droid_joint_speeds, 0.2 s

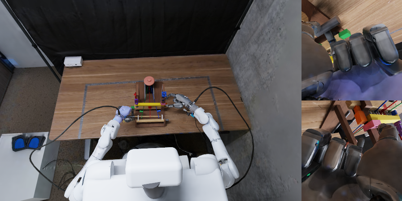R joints -66 -37 -3 -98 -10 20 22, 513 -132 136, 6 76 -64, -100 4 -5, 39, tips -64 -142 237, -60 -189 237, -27 -148 136, -6 -149 133, 15 -156 127. L joints 76 35 12 -133 61 12 -37, 438 116 80, 7 -22 -97, 100 7 6, 11, tips -49 162 225, -50 182 227, -23 156 128, -5 159 123, 14 165 116. Camera -113 17 1304, 48 -2 -87, -4 -100 0

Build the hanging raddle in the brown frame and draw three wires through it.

[0.00, 0.00, 0.00, 0.00, 0.00, 0.00, 0.00, 0.57, 0.000, 0.000, 0.000, 0.000, 0.000, 0.000, 0.000, 0.000, 0.000, 0.000, 0.000, 0.000, 0.000, 0.000, 0.000, 0.02, -0.04, 0.05, -0.02, 0.07, 0.06, 0.00, 1.00, 0.000, 0.000, 0.000, 0.000, 0.000, 0.000, 0.000, 0.000, 0.000, 0.000, 0.000, 0.000, 0.000, 0.000, 0.000]
